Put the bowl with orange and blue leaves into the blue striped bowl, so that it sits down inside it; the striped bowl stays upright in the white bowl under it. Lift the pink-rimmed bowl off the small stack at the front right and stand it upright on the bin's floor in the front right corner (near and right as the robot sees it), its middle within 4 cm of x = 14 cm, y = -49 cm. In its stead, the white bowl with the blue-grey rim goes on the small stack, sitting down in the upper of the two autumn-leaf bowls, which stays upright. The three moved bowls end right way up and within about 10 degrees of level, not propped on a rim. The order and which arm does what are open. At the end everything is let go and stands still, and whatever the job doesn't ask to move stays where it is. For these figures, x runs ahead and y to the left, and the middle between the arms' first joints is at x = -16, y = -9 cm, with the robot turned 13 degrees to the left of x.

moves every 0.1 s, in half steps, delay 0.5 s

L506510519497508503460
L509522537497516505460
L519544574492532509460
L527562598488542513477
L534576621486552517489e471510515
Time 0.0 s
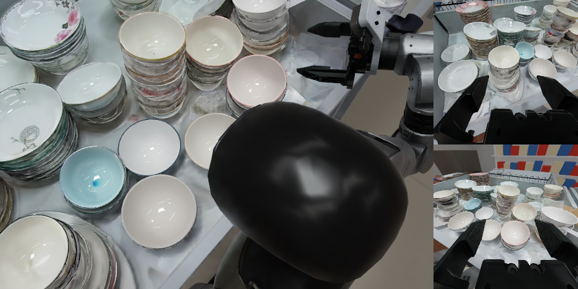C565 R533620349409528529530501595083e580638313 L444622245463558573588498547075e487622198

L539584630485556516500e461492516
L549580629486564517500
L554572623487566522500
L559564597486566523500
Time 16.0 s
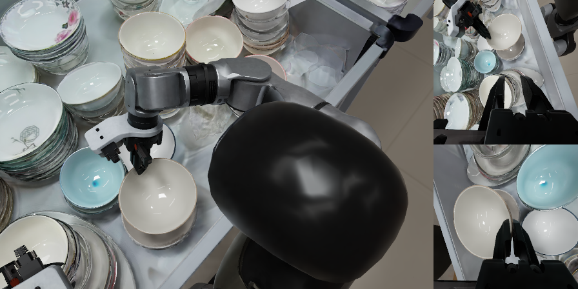C565 R463656307482588456448530580003e510616330 L450627262527581551552532421025e472593211

R501492492
R500494494
R500494497
R499496498
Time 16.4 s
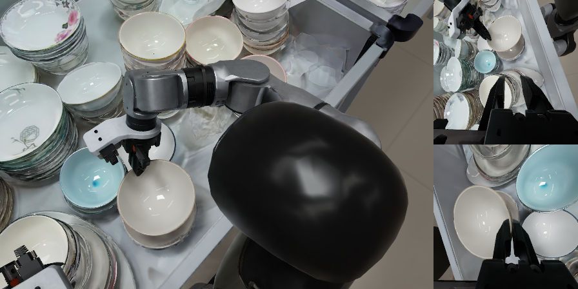C565 R462656308481588457448528581003e509616329 L450627262527581551552532421025e472593211

hold
hold
hold
hold
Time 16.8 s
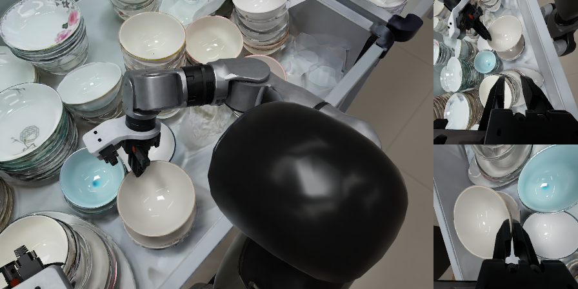C565 R463656307482587455447530579003e509615330 L450627262527581551552532421025e472593211

hold
R501514502500512497498
R503528503499522496498
R504554499496528493498
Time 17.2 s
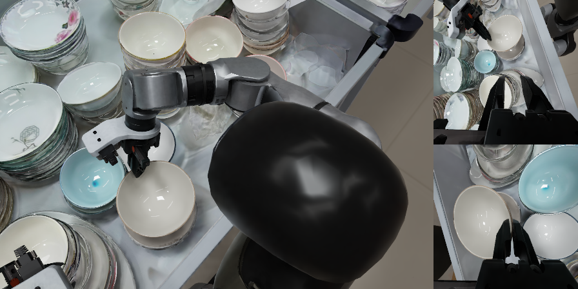C565 R462655306482587454447530579003e509616330 L450627262527581551552532421025e472593211

R505570496496526493498
R502560499499518496498
R498542504499510498498
R498522504
R497510497
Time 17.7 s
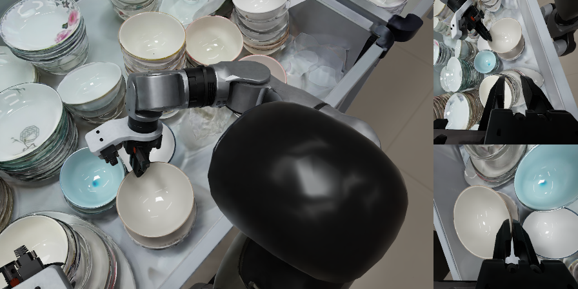C565 R463660307479588457456531584003e510619329 L450627262527581551552532421025e472593211

R500506494
R502506496
R503504495
R503504495
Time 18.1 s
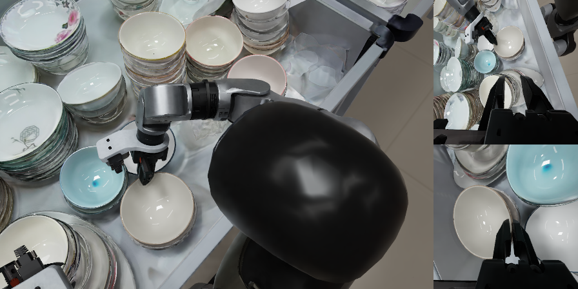C565 R463668307477587457464533587003e511625328 L450627262527581551552532421025e472593211

R502504496
hold
hold
hold
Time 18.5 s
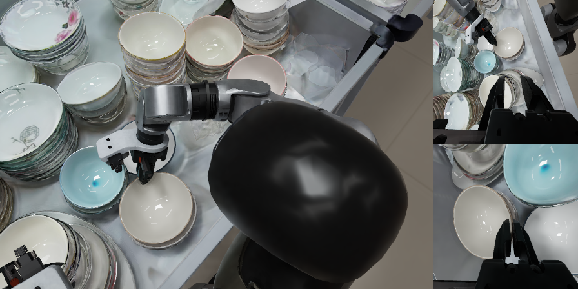C565 R463669307477587457464533587003e511626328 L450627262527581551552532421025e472593211

hold
hold
R502500499500500500524
R502500499500500500524
R500500500503500500517
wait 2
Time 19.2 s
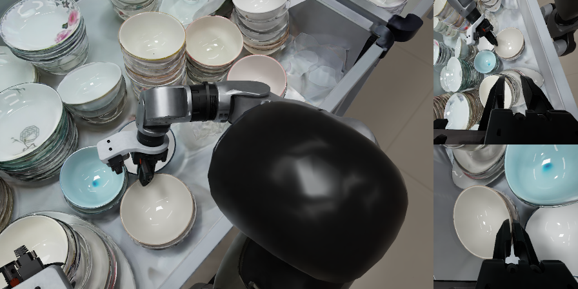C565 R463669306478587457463534587005e511626327 L450627262527581551552532421025e472593211

hold
hold
R497478505
R495456510503498500500
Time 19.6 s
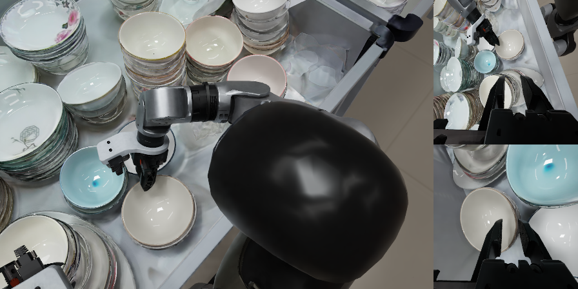C565 R463669306478587457463533587025e511626327 L450627262527581551552532421025e472593211

R499422520506494500500
R508406527507492499500
R556422552517482498500
R599446568524474497500
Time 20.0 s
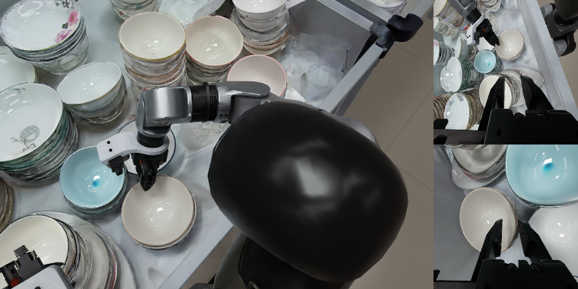C565 R463668306478588458463533587025e511624328 L450627262527581551552532421025e472593211

R625462576530468498500
R626464565531462499500
R625470566533460501500
R627474572534462499500
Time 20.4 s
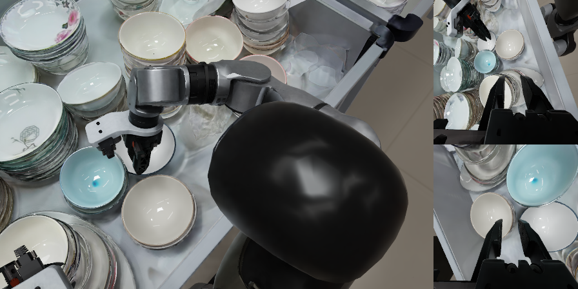C565 R464652312477589461458527587025e514614332 L450627262527581551552532421025e472593211

R627496572535460501500
R626516571538460501500
R625536564537456500500
R623540565537456502500
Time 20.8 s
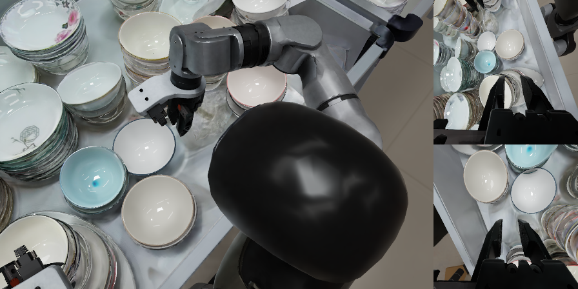C565 R487645329483596477444510582025e533604341 L450627262527581551552532421025e472593211

R611540560535456504500
R603536556532460504500
R572530540521468503500
R557524532514478501500
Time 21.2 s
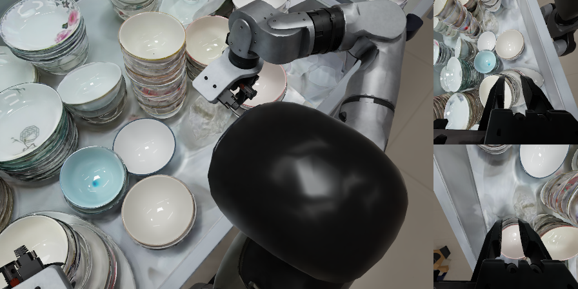C565 R512646342486599494429494570025e558597338 L450627262527581551552532421025e472593211

R534516518507490499500
R525510513
R515506508
R515504508
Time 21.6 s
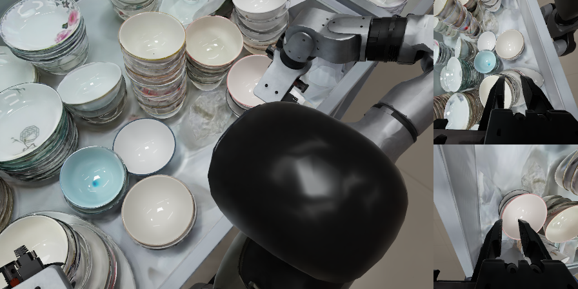C565 R530653353482598512415479548025e574591326 L450627262527581551552532421025e472593211

R514504507
R514504507
R511502506
R507500505
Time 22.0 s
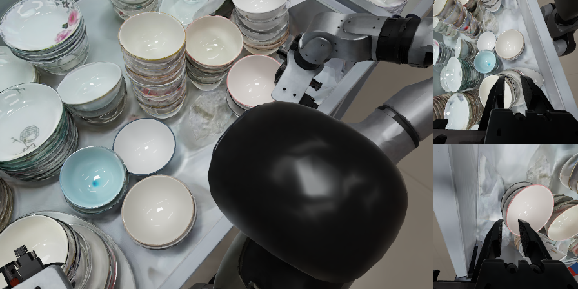C565 R532654354481597513413477543025e575590324 L450627262527581551552532421025e472593211

R503500503
hold
hold
hold
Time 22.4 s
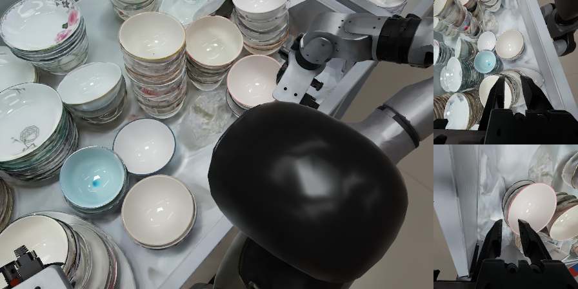C565 R533654354482597513413478545025e575590324 L450627262527581551552532421025e472593211

hold
R497520503
R492540507496500498500
R491552508
R492550512496504498500
R498530510
R498512504
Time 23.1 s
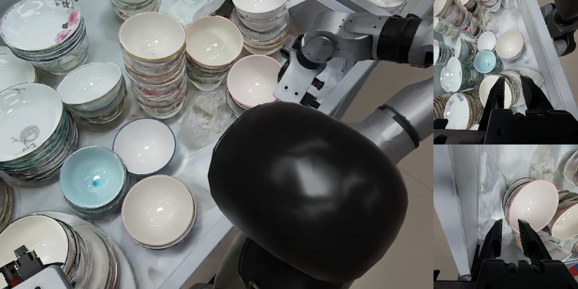C565 R534655354482598513413478545025e574591325 L450627262527581551552532421025e472593211

hold
hold
hold
hold
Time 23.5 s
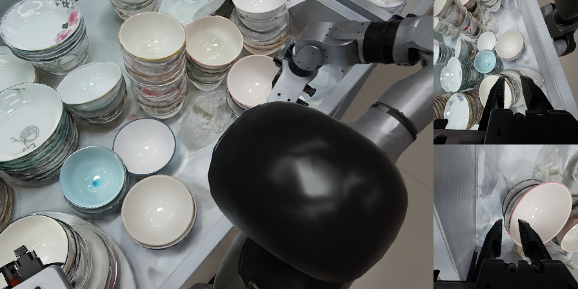C565 R532663355484598510413481546025e572593329 L450627262527581551552532421025e472593211

R499500498501498502475
R500500500501498502475
R500500500500500500487
R504500502
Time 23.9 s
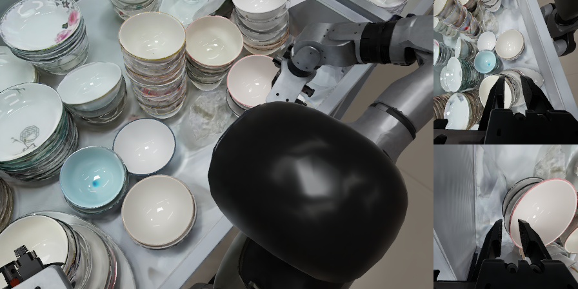C565 R532663356484598510414481547025e572594330 L450627262527581551552532421025e472593211

R504502502
hold
hold
hold
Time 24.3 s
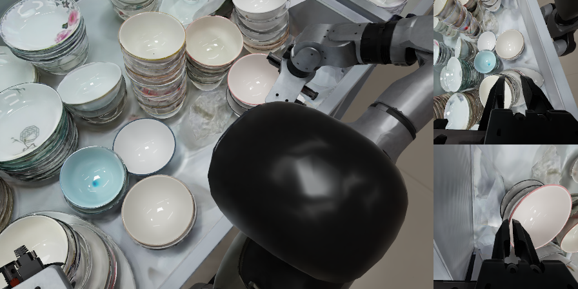C565 R531663356481598511414478546004e572594330 L450627262527581551552532421025e472593211

hold
hold
R502494496500510500496
R501486492501518502496
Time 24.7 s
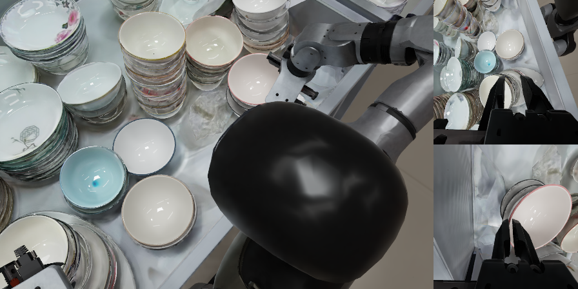C565 R531663356482598511414479546004e572593329 L450627262527581551552532421025e472593211

R498472483501534504496
R489462478502540509496
R480454477504546510496
R480454480504548510496
R481454482505548512496
R485454486506550510496
R495454497506552510496
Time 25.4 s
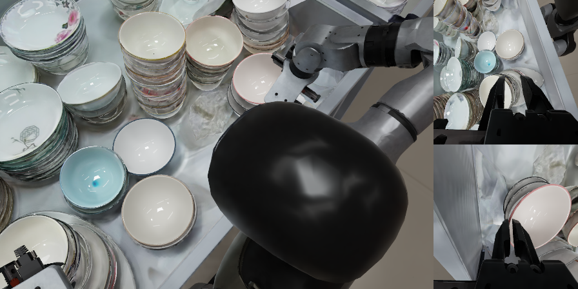C565 R533659353486598514425480563004e573592328 L450627262527581551552532421025e472593211

R505456509506556510496
R522460526506560510496
R534464536506560510497
R541464549508564512497
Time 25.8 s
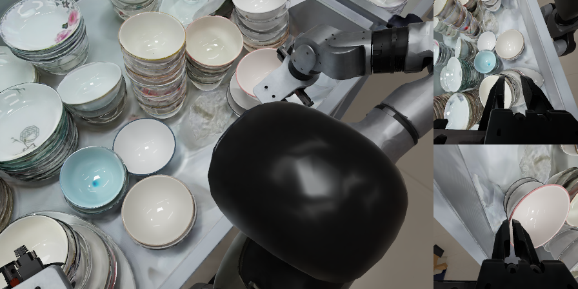C565 R531653349486597518445478580004e574591326 L450627262527581551552532421025e472593211

R540464555509564511497
R541482565509562511497
R546500574509562511497
R545548575508548509497
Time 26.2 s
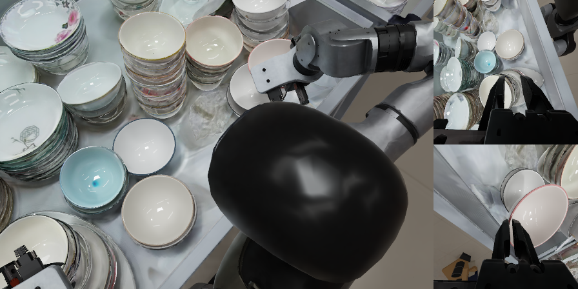C565 R535646351492597523482475595004e574592326 L450627262527581551552532421025e472593211

R540582574508536506497
R531600569508522506497
R524596564508518506497
R518570554510512505497
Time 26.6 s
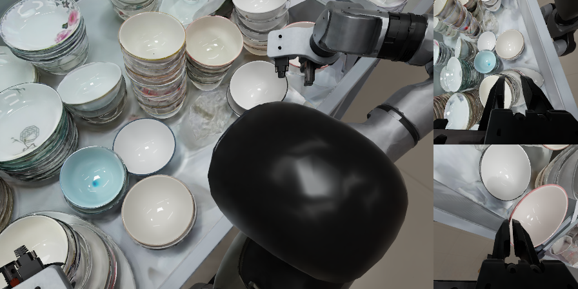C565 R542644359497596528516473595004e574592326 L450627262527581551552532421025e472593211

R508546543510508505497
R506518532508504503497
R500504521508502503497
R495494515508500503497
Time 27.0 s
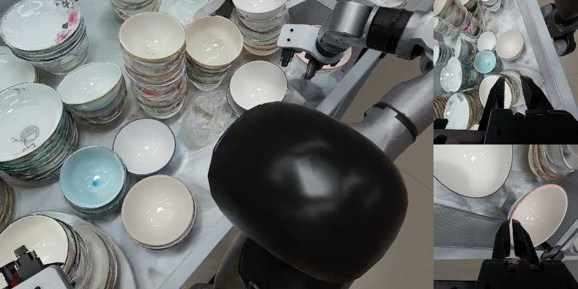C565 R549661369501596528534474590004e572594329 L450627262527581551552532421025e472593211

R495494512507500502497
R495494512507500502497
R495494512507498502497
R495494510
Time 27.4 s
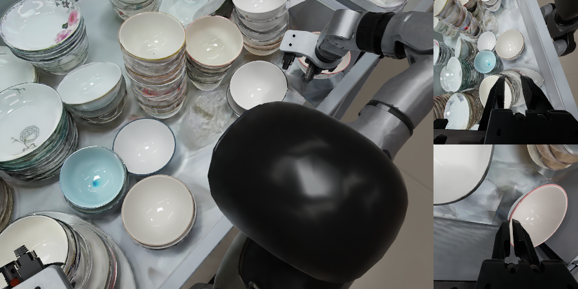C565 R551668373501596529538473588004e570596332 L450627262527581551552532421025e472593211

R495496507
R500496506
R500496503
hold
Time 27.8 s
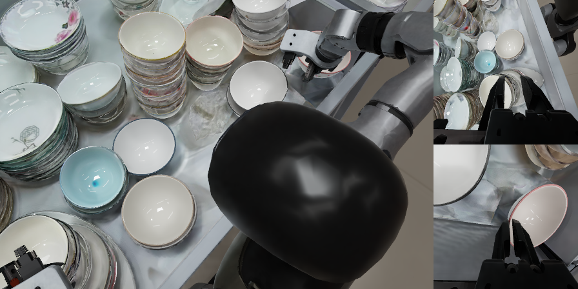C565 R551668374500595530538472588004e570596332 L450627262527581551552532421025e472593211

hold
hold
hold
hold
